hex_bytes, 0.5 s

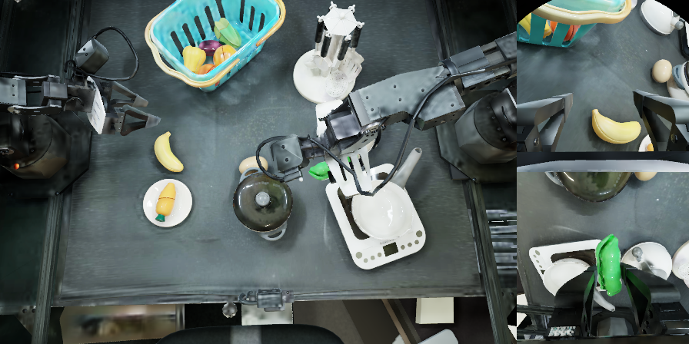R 127 656 202, -3 100 -1, -23 0 97, 27. L -223 697 330, 79 58 17, 48 -44 -76, 62. Camera 792, -1 96 28, 100 1 0

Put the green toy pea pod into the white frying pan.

4FC5029B78087E77FEBE8800800800800800800000
